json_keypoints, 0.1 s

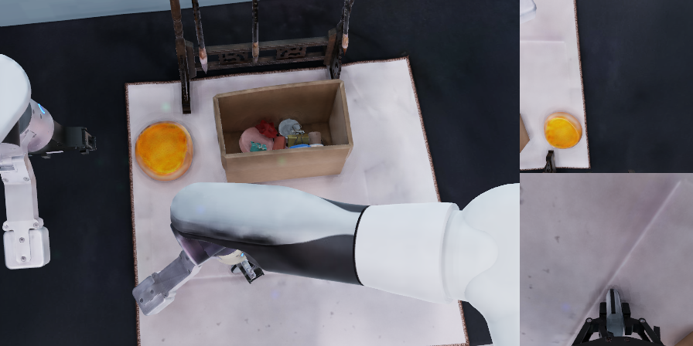R 390 60 26, 6 -12 -99, 87 49 0, 19. L 513 297 198, 22 0 -97, -5 100 -1, 44. Camera 170 48 999, 35 -1 -94, -4 -100 0
{"right": {"points": [382.6, 74.6, 144.7, 373.6, 50.3, 26.0, 407.2, 69.3, 25.8]}, "left": {"points": [486.3, 296.5, 315.1, 511.5, 328.9, 197.9, 514.9, 265.1, 198.4]}}

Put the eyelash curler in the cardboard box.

{"right": {"points": [384.0, 73.3, 156.8, 383.1, 53.4, 38.0, 400.5, 63.3, 37.9]}, "left": {"points": [486.3, 296.7, 315.0, 511.5, 329.0, 197.8, 514.9, 265.4, 198.3]}}
